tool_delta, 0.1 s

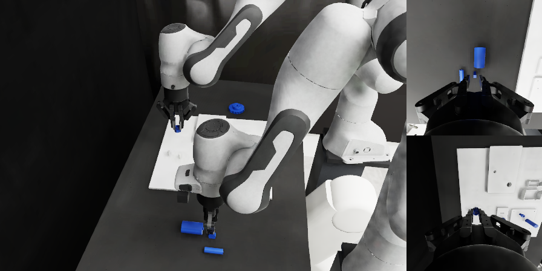R -85 761 969, -1 100 -3, 99 0 -10, 15. L 22 815 609, 0 100 0, 11 0 99, 26. Camera 880, 0 64 77, 100 0 0

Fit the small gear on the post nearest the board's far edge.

R481478518499503501485 L500500500500500500499
